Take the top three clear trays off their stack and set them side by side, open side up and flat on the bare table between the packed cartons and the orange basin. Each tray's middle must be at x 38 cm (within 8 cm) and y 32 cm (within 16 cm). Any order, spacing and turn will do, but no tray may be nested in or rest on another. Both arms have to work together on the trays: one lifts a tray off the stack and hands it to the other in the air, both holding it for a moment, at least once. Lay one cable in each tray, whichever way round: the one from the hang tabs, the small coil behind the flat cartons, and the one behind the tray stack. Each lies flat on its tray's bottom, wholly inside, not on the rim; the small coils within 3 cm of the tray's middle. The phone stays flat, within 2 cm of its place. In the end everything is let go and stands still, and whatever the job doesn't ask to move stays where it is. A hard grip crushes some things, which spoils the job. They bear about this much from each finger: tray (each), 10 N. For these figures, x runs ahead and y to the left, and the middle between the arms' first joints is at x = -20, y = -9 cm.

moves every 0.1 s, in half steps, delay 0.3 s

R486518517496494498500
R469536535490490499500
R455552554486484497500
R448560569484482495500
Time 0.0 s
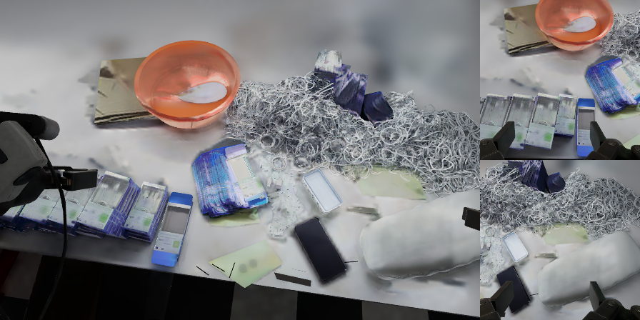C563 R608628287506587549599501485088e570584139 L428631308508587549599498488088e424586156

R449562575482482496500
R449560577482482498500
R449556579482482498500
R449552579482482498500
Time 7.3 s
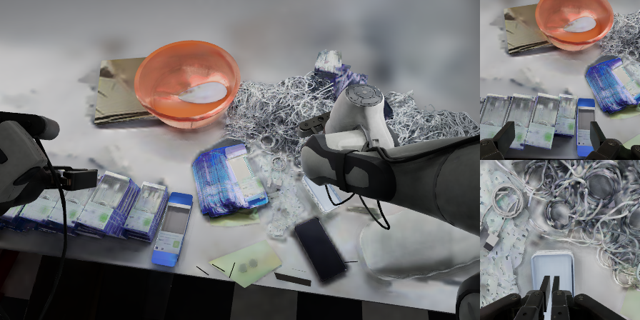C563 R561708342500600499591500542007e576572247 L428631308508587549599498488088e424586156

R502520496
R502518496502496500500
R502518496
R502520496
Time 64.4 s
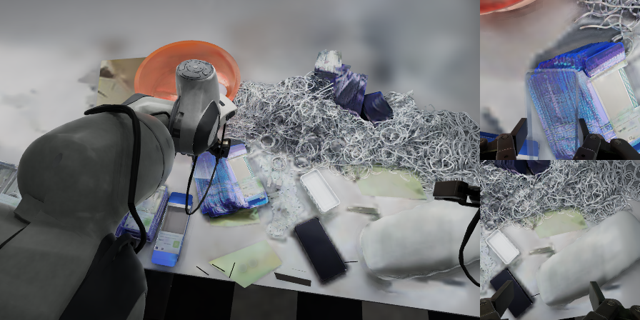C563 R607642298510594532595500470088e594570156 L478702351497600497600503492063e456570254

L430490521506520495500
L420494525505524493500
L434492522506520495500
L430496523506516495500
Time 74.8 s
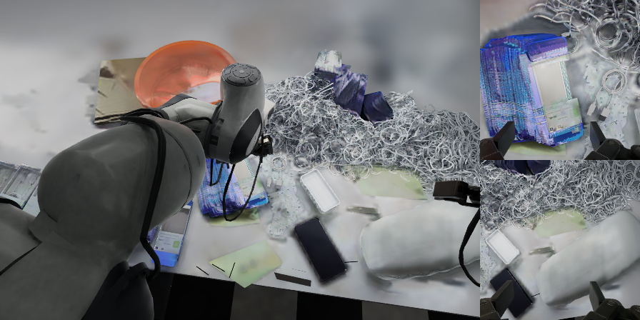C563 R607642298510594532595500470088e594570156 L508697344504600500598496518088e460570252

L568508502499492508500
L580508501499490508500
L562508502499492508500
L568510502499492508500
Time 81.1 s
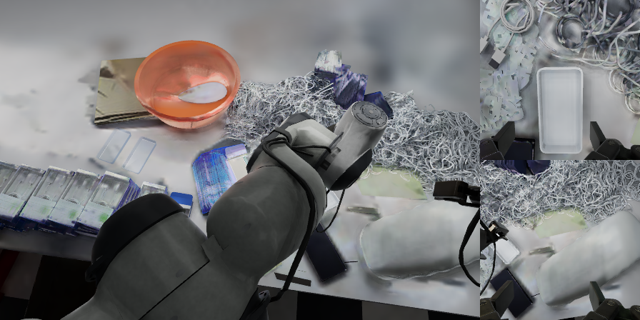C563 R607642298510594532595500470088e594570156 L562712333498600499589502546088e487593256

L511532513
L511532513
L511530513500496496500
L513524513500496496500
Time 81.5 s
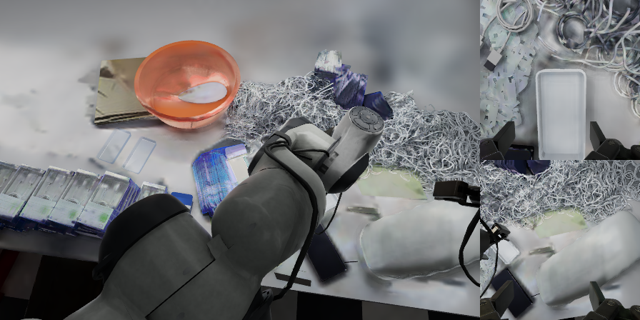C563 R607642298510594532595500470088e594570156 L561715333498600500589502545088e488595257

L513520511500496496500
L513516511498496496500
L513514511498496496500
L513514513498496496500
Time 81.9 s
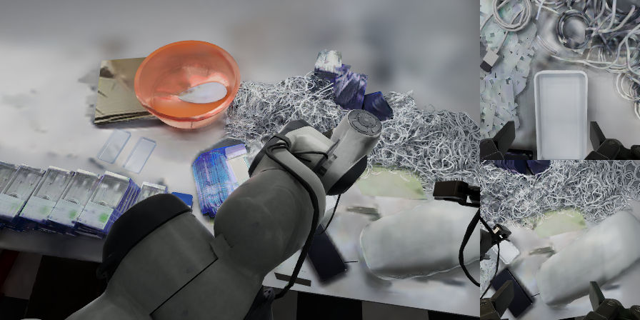C563 R607642298510594532595500470088e594570156 L561718333498600500589502545088e488596257

L513512513500496496500
L513510511
L512506505
L510502499
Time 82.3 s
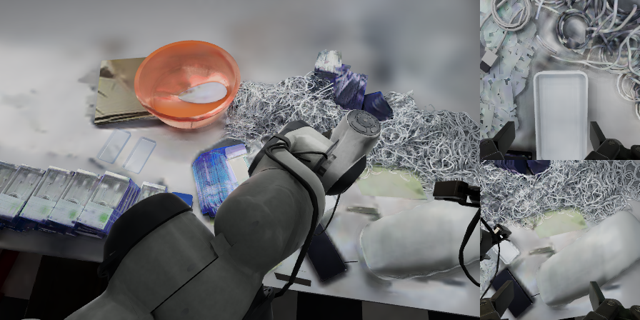C563 R607642298510594532595500470088e594570156 L561718333498600500589502546088e488597257

L506498497
L502496498
L498496498
L496498496
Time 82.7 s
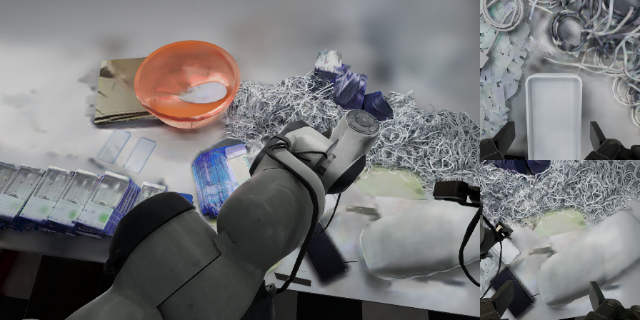C563 R607642298510594532595500470088e594570156 L563720335499600500588501547088e489599258

L496498496
L496498496
L496498496
L496498496
L496498496
L496498496
L496498496
L496498496
L496498496
L496498496
L496498496
L496498498
L498496498
L498496498
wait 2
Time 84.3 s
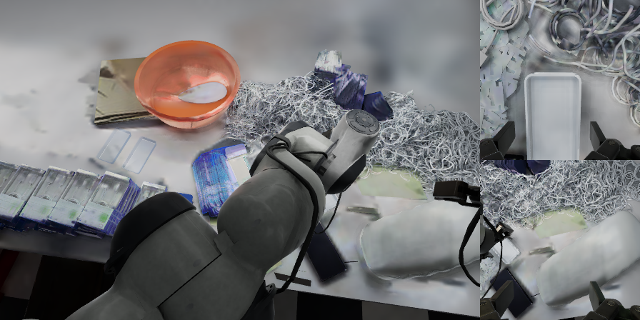C563 R607642298510594532595500470088e594570156 L563720335499600500588501547088e489599258

L500498500
hold
hold
hold
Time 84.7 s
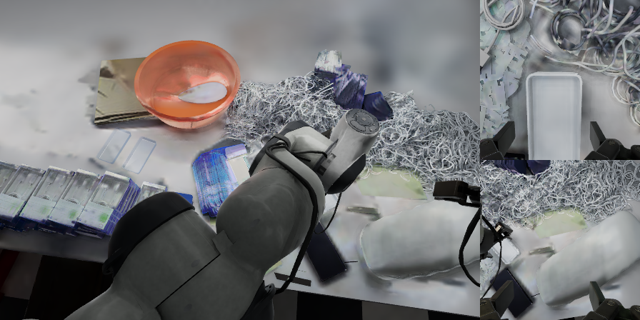C563 R607642298510594532595500470088e594570156 L563719334500600500588501547088e489598258

hold
hold
L498502502
hold
hold
hold
hold
hold
L500504500
L500504500
L500504500
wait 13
L502500502
L502500502
L502500502
L502500502
L502500502
hold
L502500502500500500475
L502500502500500500475
L502500502500500500475
L502500502500500500490
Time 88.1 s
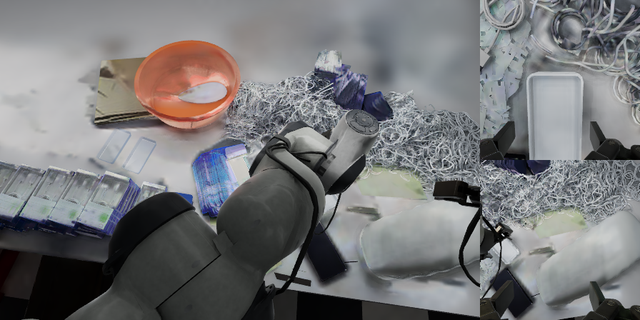C563 R607642298510594532595500470088e594570156 L563720334499600500588501547088e489598258

hold
hold
hold
hold
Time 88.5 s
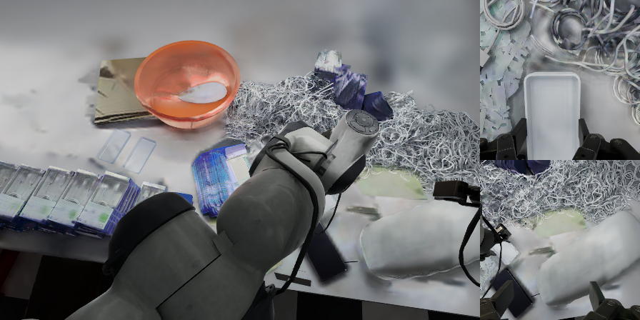C563 R607642298510594532595500470088e594570156 L563720334499600500588501547063e489598258

hold
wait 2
L498498498
L498496498
L498492498
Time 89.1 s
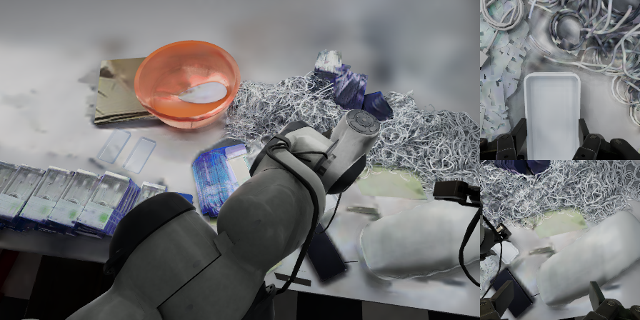C563 R607642298510594532595500470088e594570156 L563720335500600500588500547063e489598258

L498490498
L498488498
L498486496
L496484496
L495482494
L491482491496500502500
L487480485494500505500
L482480482492500505500
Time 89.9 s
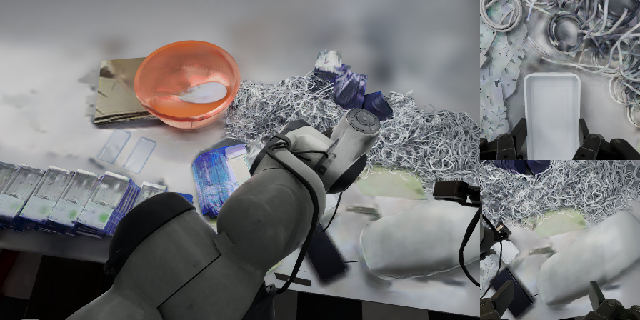C563 R607642298510594532595500470088e594570156 L564719335500600501588500547063e489599258

L480478480493500507500
L482468484494500505500
L487456485
L489438489
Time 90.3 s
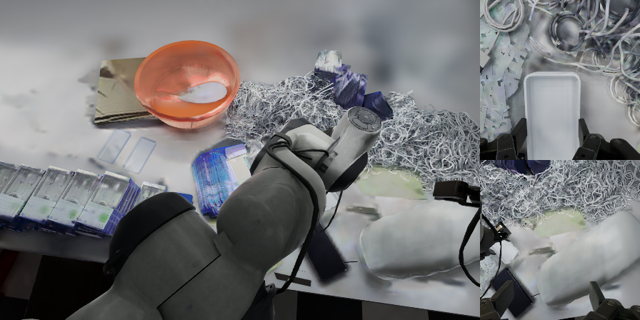C563 R607642298510594532595500470088e594570156 L563718335499600499588502547063e489598258

L487424489
L487436489
L485454489
L485474489
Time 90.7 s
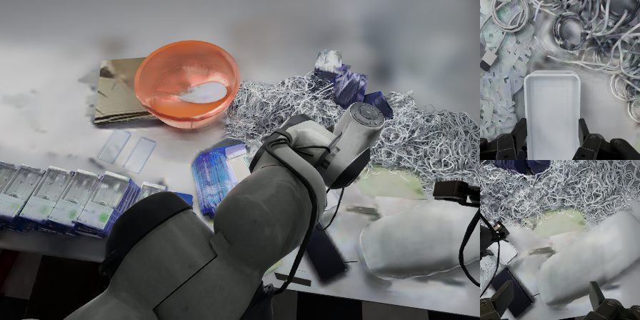C563 R607642298510594532595500470088e594570156 L563714334498600498588503547063e488597258

L483488490
L483492490
L483492490
L485492493
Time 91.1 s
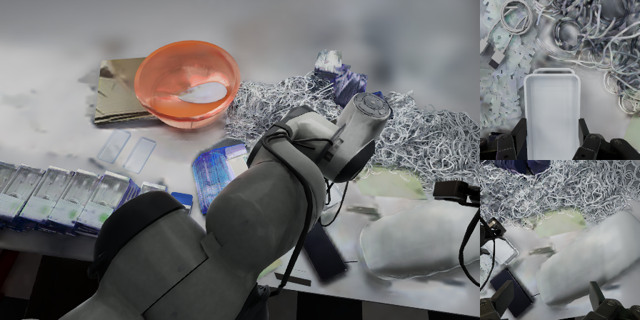C563 R607642298510594532595500470088e594570156 L563709334499600497588502547063e487594257

L488492495
L492494497
L496496498
hold
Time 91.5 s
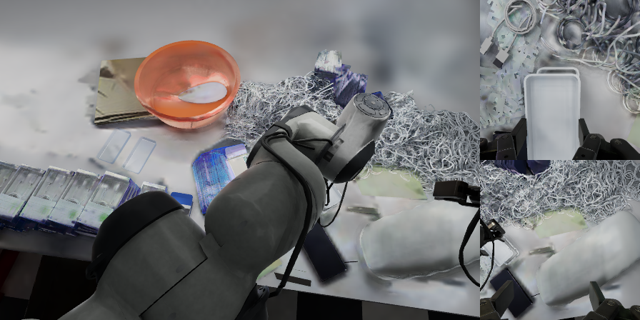C563 R607642298510594532595500470088e594570156 L562708333498600496588504547063e487594257

hold
L502504500
L504502500
L504502502
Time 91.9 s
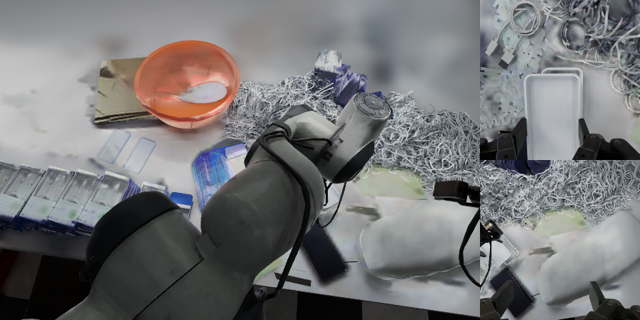C563 R607642298510594532595500470088e594570156 L561707333497600497589504546063e486592256

L504502502
L504502502
L504502502
L504502502
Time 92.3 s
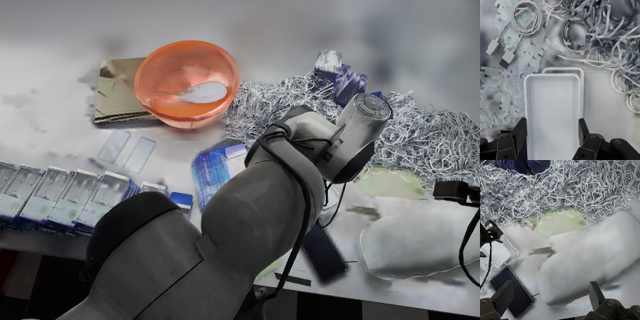C563 R607642298510594532595500470088e594570156 L560707333497600497588504547063e486592256

L504502502
L504502502
L504502502
L502502504
L502502504
L502502504
L483492512502504498500
L464482519502506498500
L436474526502512496500
L412466526501516494500
L407464521501518494500
